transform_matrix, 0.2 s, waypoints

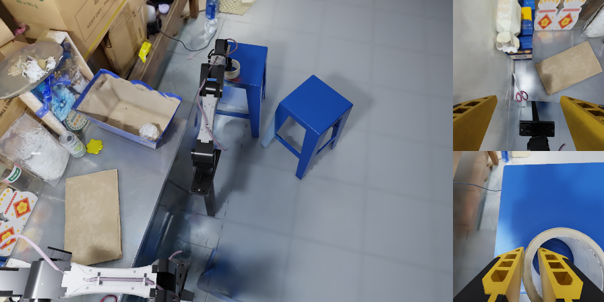R 80 -882 -107, 3 -61 -80, -100 -6 1, 19. L 270 279 306, 46 1 -89, 1 -100 0, 94. Camera -197 234 1183, 10 -43 -90, -97 -23 0
right matrix: 0.056 -0.998 0.032 0.080 -0.793 -0.065 -0.605 -0.882 0.606 0.008 -0.795 -0.107; gripper: 0.019
left matrix: 0.888 0.015 0.460 0.270 0.013 -1.000 0.007 0.279 0.460 -0.001 -0.888 0.306; gripper: 0.094

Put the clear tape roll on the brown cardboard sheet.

right matrix: 0.062 -0.997 0.041 0.083 -0.784 -0.075 -0.617 -0.866 0.618 0.006 -0.786 -0.043; gripper: 0.000
left matrix: 0.887 0.015 0.461 0.270 0.013 -1.000 0.007 0.279 0.461 -0.001 -0.888 0.306
